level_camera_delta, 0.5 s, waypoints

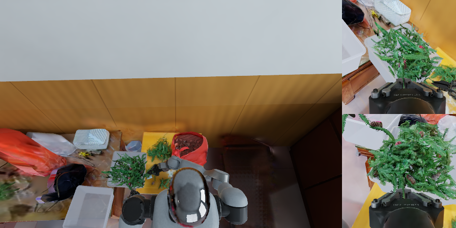R -231 1521 445, -76 65 -6, -20 -14 97, 6. L -318 1409 293, -31 72 62, 70 -27 66, 5. Camera 1658, -2 83 56, 100 3 0

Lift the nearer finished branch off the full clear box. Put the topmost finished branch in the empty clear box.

R500500500500500500494 L433495461502483497495
